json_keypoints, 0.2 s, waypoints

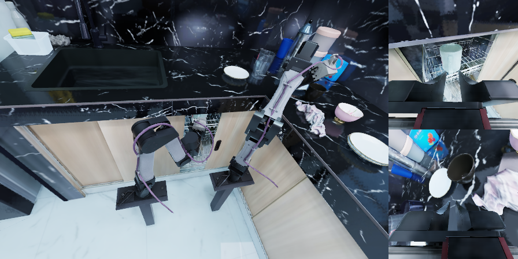R 205 -523 72, 24 -87 -42, -86 2 -51, 14. L 249 -79 -187, 91 -38 16, -39 -92 -1, 33. Camera -331 150 416, 65 -24 -72, -22 -97 11
{"right": {"points": [176.4, -418.3, 122.8, 219.6, -523.4, 80.8, 190.0, -522.9, 63.1]}, "left": {"points": [139.6, -32.7, -206.0, 238.4, -103.3, -187.0, 259.1, -54.1, -186.3]}}

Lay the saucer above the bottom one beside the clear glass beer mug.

{"right": {"points": [149.4, -408.9, 124.9, 182.7, -518.6, 85.4, 154.9, -513.7, 64.2]}, "left": {"points": [139.5, -32.9, -205.9, 238.4, -103.6, -186.9, 259.2, -53.7, -186.3]}}
